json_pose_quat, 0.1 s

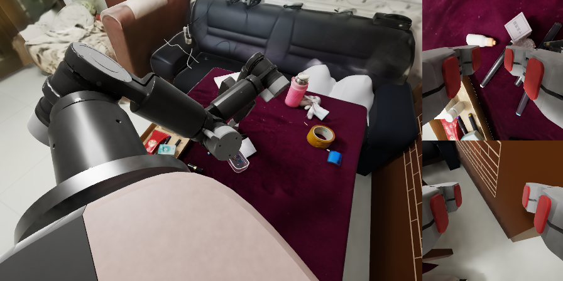R 538 -417 40, 75 -1 -66, -1 -100 1, 106. L 447 597 74, 5 36 -93, 16 -92 -35, 46. Base. Head 58 52. Camera 42 66 776, 33 52 -79, 85 -53 0
{"right": {"position": [0.538, -0.417, 0.040], "rotation": [0.006, 0.911, -0.003, 0.411], "gripper": 0.106}, "left": {"position": [0.447, 0.597, 0.074], "rotation": [0.182, -0.980, -0.076, -0.039], "gripper": 0.046}, "base": [0.000, 0.000, 0.000], "head": [1.013, 0.906]}

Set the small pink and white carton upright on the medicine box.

{"right": {"position": [0.538, -0.417, 0.041], "rotation": [0.007, 0.911, -0.003, 0.412]}, "left": {"position": [0.464, 0.584, 0.075], "rotation": [0.140, -0.968, -0.194, -0.080], "gripper": 0.047}, "head": [1.011, 0.906]}
